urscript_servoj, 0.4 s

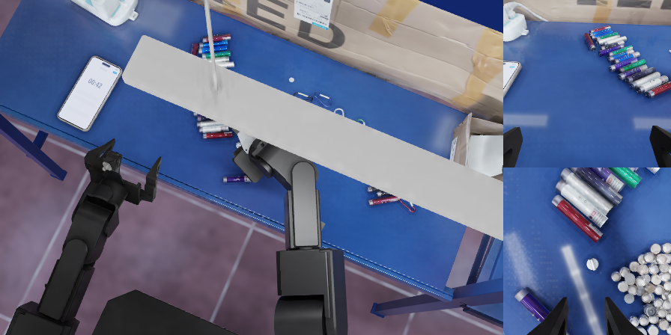R joints -46 1 33 -52 -27 44 69, 539 32 55, 14 40 -91, 94 -34 -1, 29. L joints -5 -4 2 106 5 1 -32, 437 234 79, 93 2 -37, 3 -100 2, 99. Camera 207 -108 1387, 22 9 -97, 40 -92 1
servoj([-0.8030, 0.0093, 0.5786, -0.9134, -0.4695, 0.7748, 1.2096]) # right
rq_move(182) # right
servoj([-0.0875, -0.0655, 0.0347, 1.8454, 0.0888, 0.0120, -0.5660]) # left
rq_move(3) # left

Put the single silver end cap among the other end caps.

servoj([-0.8384, -0.0177, 0.5978, -0.8392, -0.4358, 0.7641, 1.1598]) # right
rq_move(183) # right
